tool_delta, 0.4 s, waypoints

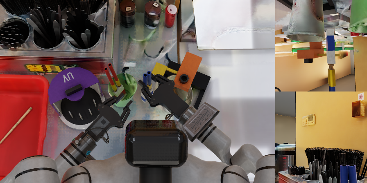R 26 932 355, -72 4 69, 70 0 72, 27. L -36 965 305, 67 0 75, -74 -3 67, 25. Camera 1220, 0 95 33, 100 0 0

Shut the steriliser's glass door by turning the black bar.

R529492521507503500498 L499571450511537511501
